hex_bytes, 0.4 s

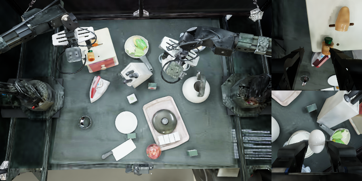R 124 754 313, -31 95 1, -87 -28 41, 36. L -232 752 363, 0 100 -9, 97 2 22, 50. Camera 925, -1 97 24, 100 1 0

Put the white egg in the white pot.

63275F9427927CE82E77E800800800800800800384
